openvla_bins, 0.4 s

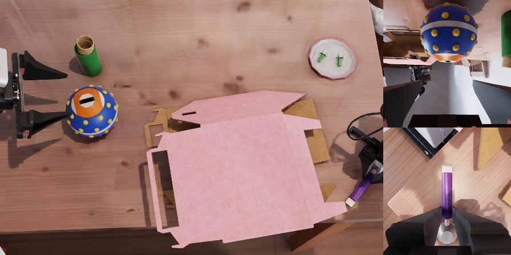R 352 99 895, -15 58 80, -75 -60 29, 16. L -237 -60 832, 91 -2 42, -21 -89 40, 80. Camera 885, 0 -39 -92

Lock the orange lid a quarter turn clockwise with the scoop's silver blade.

128 130 134 128 128 128 0 128 128 128 128 128 128 228
